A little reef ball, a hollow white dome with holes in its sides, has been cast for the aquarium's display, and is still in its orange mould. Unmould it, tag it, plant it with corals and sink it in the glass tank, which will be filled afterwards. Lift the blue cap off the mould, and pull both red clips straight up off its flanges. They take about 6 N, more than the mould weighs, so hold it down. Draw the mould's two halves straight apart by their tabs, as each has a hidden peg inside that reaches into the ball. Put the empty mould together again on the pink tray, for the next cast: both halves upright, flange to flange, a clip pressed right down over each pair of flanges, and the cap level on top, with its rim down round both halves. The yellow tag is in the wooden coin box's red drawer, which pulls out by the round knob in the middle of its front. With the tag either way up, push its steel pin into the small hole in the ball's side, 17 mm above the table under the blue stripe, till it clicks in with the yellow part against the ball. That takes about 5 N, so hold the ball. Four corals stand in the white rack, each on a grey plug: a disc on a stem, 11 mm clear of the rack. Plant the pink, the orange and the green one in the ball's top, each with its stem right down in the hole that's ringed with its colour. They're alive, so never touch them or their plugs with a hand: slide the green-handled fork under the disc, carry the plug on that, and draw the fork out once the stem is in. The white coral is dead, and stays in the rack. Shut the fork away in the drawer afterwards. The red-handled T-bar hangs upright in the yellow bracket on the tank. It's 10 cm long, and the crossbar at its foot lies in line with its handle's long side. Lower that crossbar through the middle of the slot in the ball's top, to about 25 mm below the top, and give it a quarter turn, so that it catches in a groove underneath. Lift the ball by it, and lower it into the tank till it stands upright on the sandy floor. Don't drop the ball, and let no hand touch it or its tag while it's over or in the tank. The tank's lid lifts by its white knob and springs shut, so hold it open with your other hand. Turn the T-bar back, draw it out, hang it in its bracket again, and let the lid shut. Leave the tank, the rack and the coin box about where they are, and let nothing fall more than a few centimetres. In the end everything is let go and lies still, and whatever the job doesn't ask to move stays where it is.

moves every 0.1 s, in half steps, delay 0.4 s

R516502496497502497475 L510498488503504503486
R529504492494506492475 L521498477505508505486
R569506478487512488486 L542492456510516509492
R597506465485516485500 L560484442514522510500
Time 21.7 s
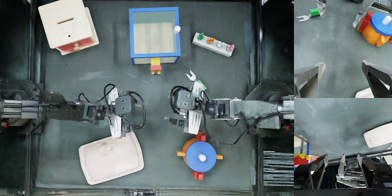C587 R517687249427569501485485402061 L495693242581558494489525596062

R623506441487512486500 L579482418518532518500
R633504427489508487500 L592478401519536522500
R620506420494498492500 L597476392516534523500
R606510420499490496500 L594474394519536522500
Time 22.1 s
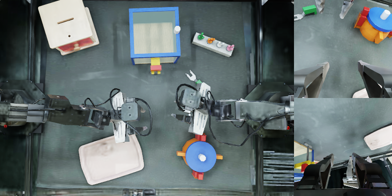C587 R524688248432573501476479405037 L498694237577563493494519598049

R585514420505482497500 L572476421517528515500
R572516421509478498500 L554474447510518509500
R561524424517476499500 L532476476506510502500
R555530422525474501500 L519478493
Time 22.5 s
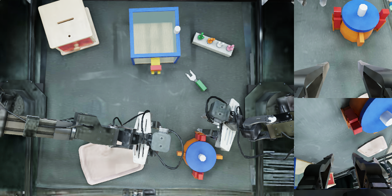C587 R546689235437578498468471410037 L512694221564575486514506599049

R547542422534474503500 L513478499
R540546418540474507500 L513476499
R525536432535480510500 L511478499
R513522446526484511500 L508482500
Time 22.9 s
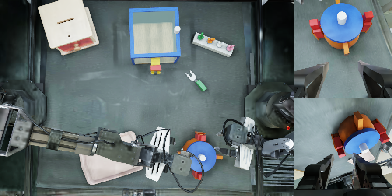C587 R558691221439579494474473407037 L519693212557581485525501597049

R502508469514492508500 L504486501
R499500481505494505500 L503490503
R497494489 L501490502
R498494491 L501490502
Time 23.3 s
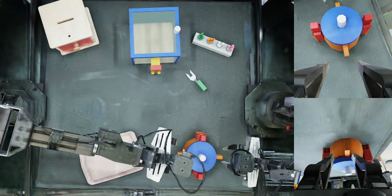C587 R567701207438579502488494401037 L520692212557581485525500597049

R498494493 L502492501
R498494493 L500494500
R498496493 L500494500
R499498496 L501494498
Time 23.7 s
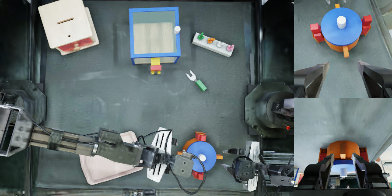C587 R567702205437577504490498400037 L520692212558580485526500597049

L500496500
hold
hold
hold
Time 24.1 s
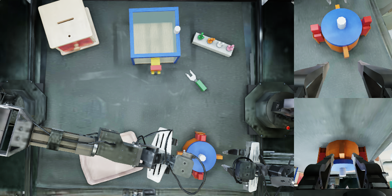C587 R567702205436577504491498400037 L521691212558580485526500597049

hold
hold
R497504503 L515502498
R495508509 L529502494
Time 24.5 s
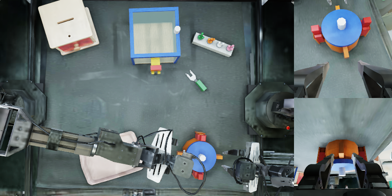C587 R567702204436577504491497400037 L521691212558580485526500597049

R487520509 L556510487
R478532512 L577520484
R477532514 L588524483
R483528516 L590524482
R492518514 L570522487
R498512514 L552520494
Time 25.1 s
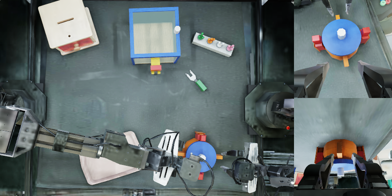C587 R565703204435576502492496400037 L527688210560579484526500597049

R501508513 L527518499
R502508515 L512518503
R503506513 L509524505
R502506515 L509536505
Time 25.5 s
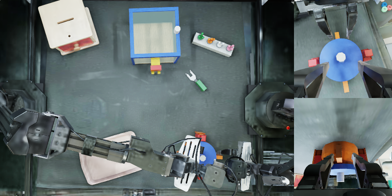C587 R562706204435576502492496400037 L540689206559579484526500597049

R501504511 L512550503
R500504506 L513552504
R501502504 L513544504
L511538505
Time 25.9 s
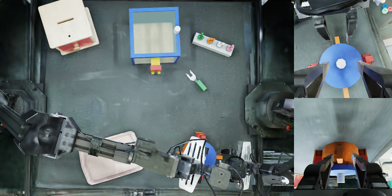C587 R563707204436576502492497400037 L544690206559579485526500597049

L507528504
L504520507
L503516505
L503514505
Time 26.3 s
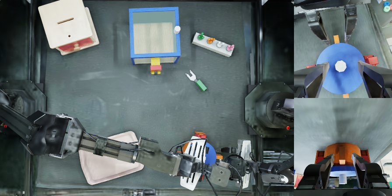C587 R563707205436577503492497400037 L546695205559579485526500597049

L501518504
L502516507
L503512505
L501508502
hold
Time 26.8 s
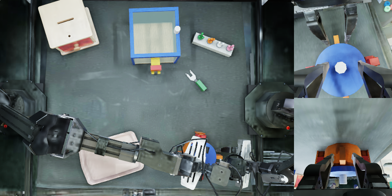C587 R563707205436577503492497400037 L546696205559579485526500597049

hold
hold
hold
hold
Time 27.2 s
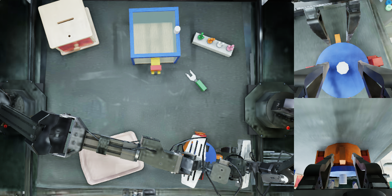C587 R563707205436577503492497400037 L547698206558580485525500597049

hold
R500498500500500500463 L500500500500500500460
R501498498500500500463 L500500500500500500460
R500500500502500501478 L500500500500500500466
R500500500500500500489 L498502501500500500480
R500500500500500500489 L500500500500500500480
R500500500500500500489 L498500501500500500480
L498492501
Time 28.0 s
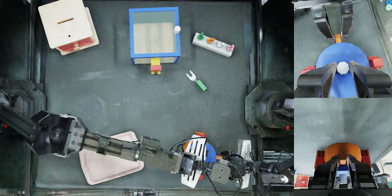C587 R563707205436577503491497400012 L547698206558580485525500597021

L498484501
L498462501
L500444500
L494430492501492498490
L489428489499486498490
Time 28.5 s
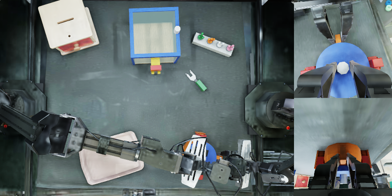C587 R563707206436577503491497400012 L547698206559580485525500597021

L472452473499470496490
L458468457500456494490
L439506443502444494490
L429532436501438496490
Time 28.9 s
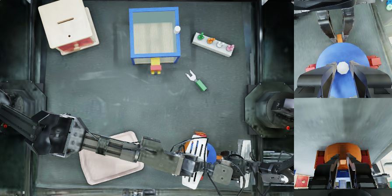C587 R563707206436577503491497400012 L545694207556582487522500598021

R489500509 L419554425501434496490
R479500517 L412562413502430499490
R456500538 L414576414503444503490
R435500554 L419590417504460509490
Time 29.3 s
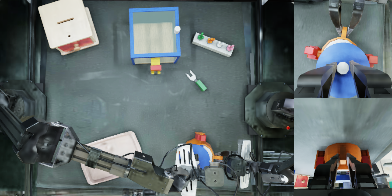C587 R563707205436577503492497400012 L539695204558581506488501599021

R422500570502510501490 L438598433503482511490
R416498578502512501490 L456600450503496513490
R413498581502514501487 L479576478500500506490
R500500500500500500486 L500500500500500500490
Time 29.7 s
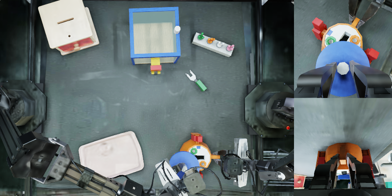C587 R559707207436577500497497400012 L531697197555577530447505585021

R500500500500500500484 L500500500500500500478
R508500494500500500483 L501492504500498500478
R499502502500502500484 L501490502498498499478
R501502502500502500485 L502492501
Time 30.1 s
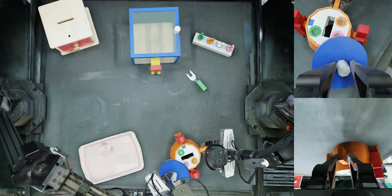C587 R550708213437577498500498400017 L524704189551579534443501582023

R499500502500502500485 L501492502
L503492505
L501492502
L501484502
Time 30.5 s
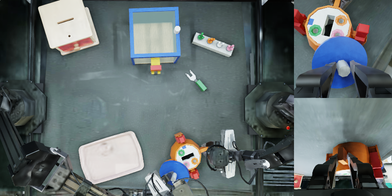C587 R551707213437577498500498400016 L524704189550580533444501583023

L503472505
L500460500
L501444498
L494428492
R500500500500500500486 L487418486
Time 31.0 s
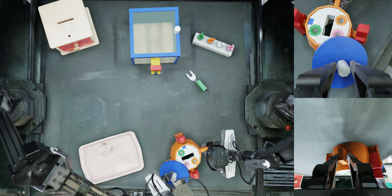C587 R551708213437577498500498400016 L524704189550580533443501582023

R500500500500500500488 L488420484
R500500500500500500488 L486430482
R492500508500500500488 L492452485
R482500514500502500490 L495464488
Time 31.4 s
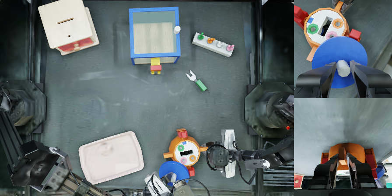C587 R551708213437577499499498400013 L523699190548581534442500582022

R466500532500506500490 L498472491
R453500543500508500490 L500472494
R442498550501510502490 L500474494
R440498552501510502490 L500474494
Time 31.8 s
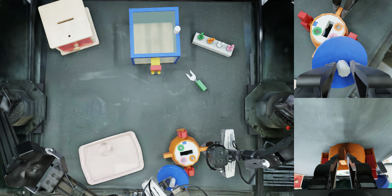C587 R550708213437577499500498400013 L521693188549581534442501582022

R443498548499508502490 L500478494
R443496546499508502490 L501486496
R457498534 L501492498
R469498520
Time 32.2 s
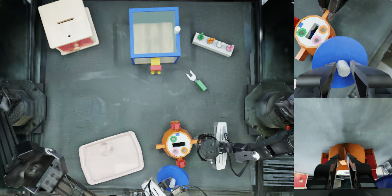C587 R544708219436577502496498400013 L521692188549581534442501582022

R481498507
R489498503
R494498500
R494498500
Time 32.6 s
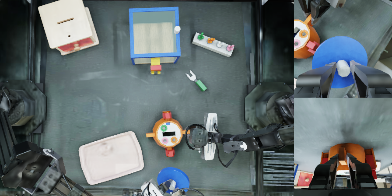C587 R535708228436577505491499400013 L521689187550580533443502582022

R496498501
R494498500
R494498500
R496498501
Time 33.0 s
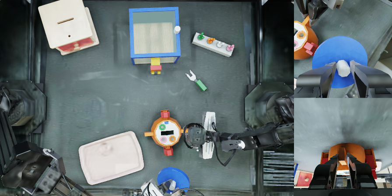C587 R534708229436577505491499400013 L521689187550580533443502582022

R496498501
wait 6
R502500494 L492494512
R501500490 L485486523497498503490
R500500484 L462472554490498507490
R501498475 L442466579486500513490
R501498475 L427470610481500515490
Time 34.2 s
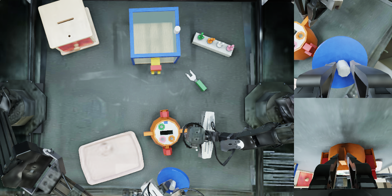C587 R533708229436576505491499400013 L521689187550580533443502582022

R501500473 L414484628479498517490
R502500478 L405516629478500519490
R503500480500494500490 L402540628478500521490
R503500482500494500490 L402564620478500521490
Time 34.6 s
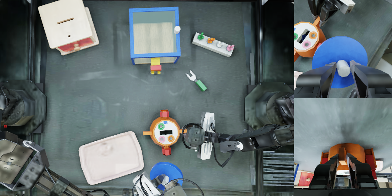C587 R533708228436576507489499401013 L515683193549583529444504583022

R503500482500494500490 L403580616477498523490
R505500483500494500490 L406594611478498521490
R505500483500492500490 L408602607478496521490
R504500487 L412604600478496521490
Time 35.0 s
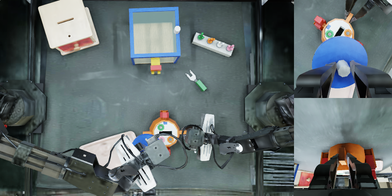C587 R532708227436576507488499401013 L498681217540590515445510583022

R503498490 L416606593478496521490
R502498494 L434596571483494516490
L449586550486494513490
L467574520491496510490
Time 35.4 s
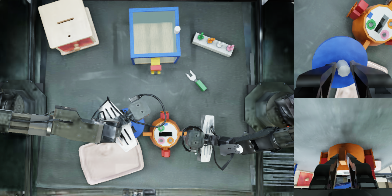C587 R532708226436576506489499401013 L484691235532595505445515582022

L476574506493496510490
L482566499495496509490
L482558499497498510490
L484546500497498510490
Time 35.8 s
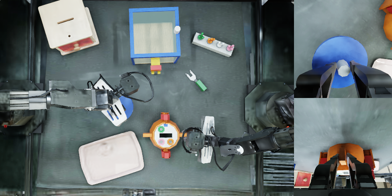C587 R533708225436576505490499400012 L474703249526596496445519581022

L484538500497496512490
L482534499497496512490
L484532500497496510490
L484532500497496510490
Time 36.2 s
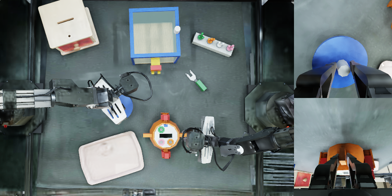C587 R533708225436576505491498400012 L473709250527596494444520581022

L484532500497496510490
L485524500498496508490
L491514502
L494510500
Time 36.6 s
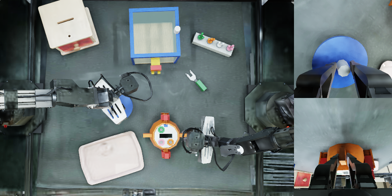C587 R533708225436576505491498400012 L473710250526597494444520581022

L498506501
hold
hold
hold
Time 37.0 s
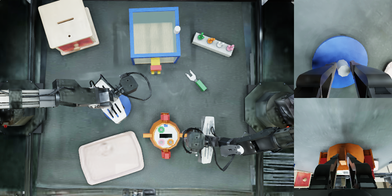C587 R533708225436576505491498400012 L471713250522597494443518580022

L500500500500500500514
L500500500500500500512
L500500500500500500509
hold
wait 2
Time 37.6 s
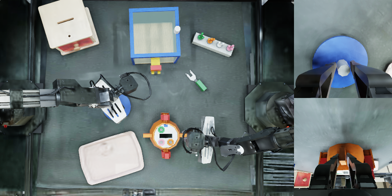C587 R533708225436576505491498400012 L471714250522597494442518580028

R501502502 L500486500
R502502501501502498490 L500474500
R504504501 L513454506501506498500
R502504501 L532436511504508493500
R500504500 L571430522510520488500
R502504501 L598432530515530485500
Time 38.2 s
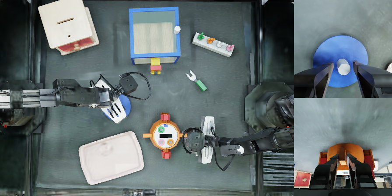C587 R533708225436576505491499400012 L471713250521598493442518579033

R502504501 L621428520519540485500
R502504501 L631424508521544485500
L635428480521548483500
R502504501 L634436453521550483500
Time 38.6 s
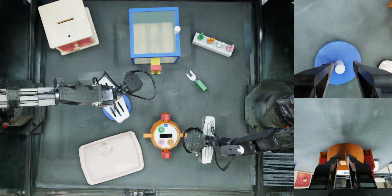C587 R533708225436577505490498400012 L477705252522597495448517584033

R502504501 L617462431519546485500
L603480423519542485500
L572494437514530487500
L551494452509520490500
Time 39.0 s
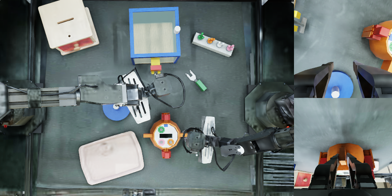C587 R533708225436577505490499400012 L498695253529596499472509595033

L530488475505512491500
L518482488502506492500
L514488494502504494500
L512498493502504494500
